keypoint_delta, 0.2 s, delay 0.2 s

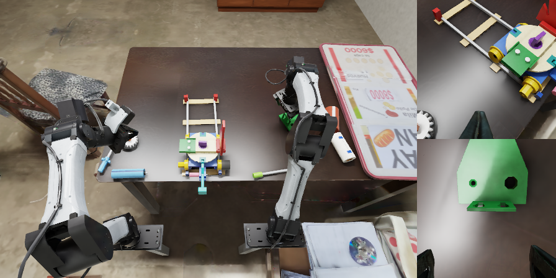R 337 723 575, 16 98 15, 42 7 -90, 75. L -233 605 381, 55 65 52, 72 -5 -69, 0. Camera 843, 1 86 51, 100 -2 0

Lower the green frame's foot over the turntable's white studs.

R504517504523504486513491491 L500493500499496506500494506
